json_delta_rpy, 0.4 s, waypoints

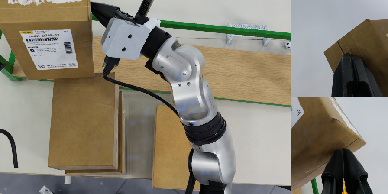R 403 84 391, 43 90 2, 69 -34 64, 0. L 364 225 406, 64 -67 39, -46 -73 -50, 0. Camera 136 -35 827, 29 4 -96, 14 -99 0

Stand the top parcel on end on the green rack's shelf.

{"right": {"position": {"x": 32.7, "y": 24.0, "z": -58.1}, "rotation": {"roll": -11.7, "pitch": -3.5, "yaw": -3.4}}, "left": {"position": {"x": 53.8, "y": 5.4, "z": -75.1}, "rotation": {"roll": 17.5, "pitch": 3.0, "yaw": 9.3}}}
